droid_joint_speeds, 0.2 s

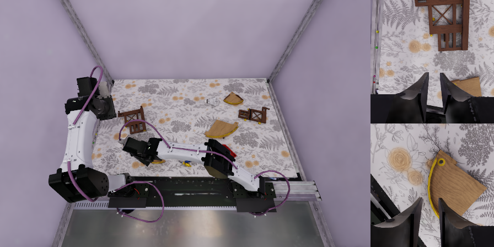R joints 76 136 119 -43 9 14, 147 228 60, 27 44 -86, 87 -50 2, 25. L joints 12 75 79 -59 0 0, 297 369 233, 56 12 -82, 21 -98 0, 17. Camera -121 10 858, 51 2 -86, 1 -100 -2

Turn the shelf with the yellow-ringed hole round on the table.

[0.00, 0.01, 0.00, 0.00, 0.00, 0.00, 0.71, 0.00, 0.00, 0.00, 0.00, 0.00, 0.00, 0.80]
